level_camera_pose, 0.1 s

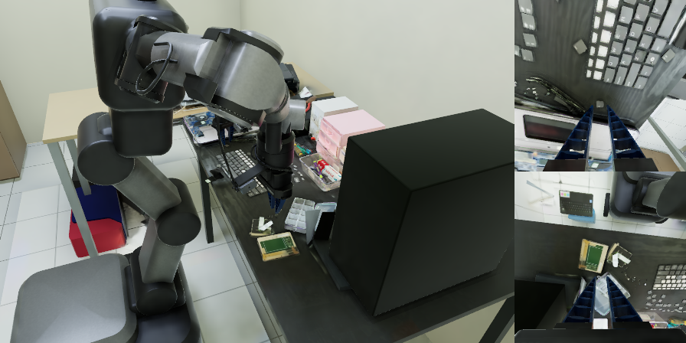R 49 651 751, 1 100 0, -49 0 87, 19. L -118 746 1254, 0 100 -1, -73 -1 -68, 24. Camera 774, 0 58 81, 100 0 0
R512663438501600500451500587019 L471686563500600499427499432024

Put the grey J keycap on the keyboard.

R512663438501600500451500587020 L470687564500600500426499432023
